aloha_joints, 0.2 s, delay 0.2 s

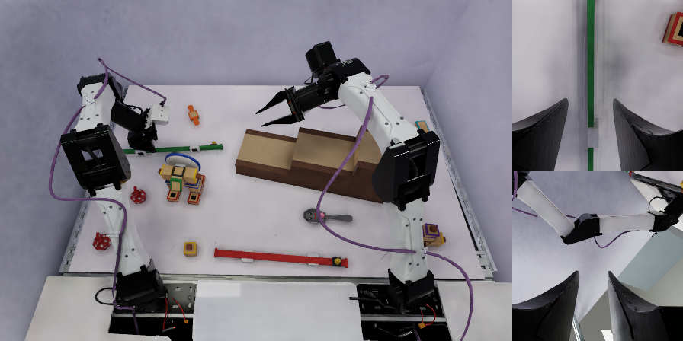R joints 23 130 127 -62 -64 77, 380 28 259, -16 90 -40, -70 -39 -60, 29. L joints 16 141 130 -88 33 105, 450 373 56, 3 -56 -83, -100 -7 2, 47. Camera -110 32 836, 51 2 -86, 1 -100 -2
[0.276, 2.469, 2.267, -1.527, 0.584, 1.832, 0.57, 0.393, 2.261, 2.218, -1.090, -1.115, 1.348, 0.35]

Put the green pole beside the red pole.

[0.270, 2.463, 2.268, -1.537, 0.586, 1.833, 0.57, 0.393, 2.261, 2.218, -1.090, -1.115, 1.348, 0.37]
